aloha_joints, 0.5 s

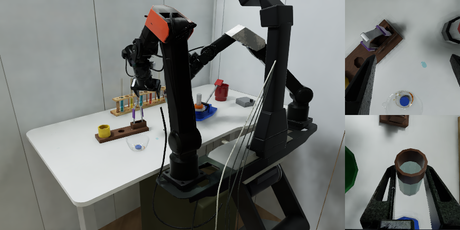R joints 49 134 -101 13 4 -49, 368 113 139, 35 58 -73, 90 -1 43, 27. L joints -6 97 -58 18 -22 37, 337 230 171, 39 -42 -82, -74 -67 -2, 77. Camera -496 756 501, 73 -57 -39, -61 -79 0
[-0.099, 1.691, -1.014, 0.320, -0.383, 0.642, 0.81, 0.857, 2.332, -1.768, 0.218, 0.072, -0.861, 0.29]

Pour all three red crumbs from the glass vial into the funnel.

[-0.099, 1.691, -1.014, 0.320, -0.383, 0.642, 0.82, 0.801, 2.396, -1.567, -0.210, 0.157, -0.542, 0.16]
